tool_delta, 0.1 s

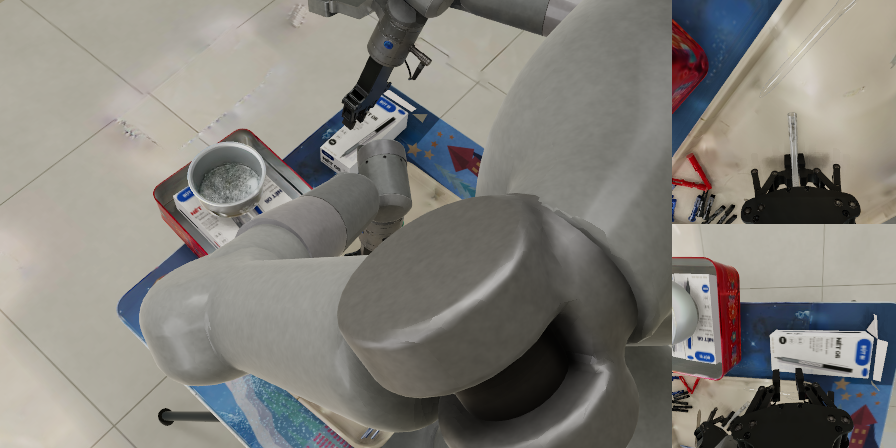R 32 895 710, -29 95 -7, 63 24 74, 19. L 59 989 481, 0 100 0, 100 0 8, 7. Camera 1003, 0 86 50, 100 0 0

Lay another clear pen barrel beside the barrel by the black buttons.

R500500500500500500501 L489496478500500494493
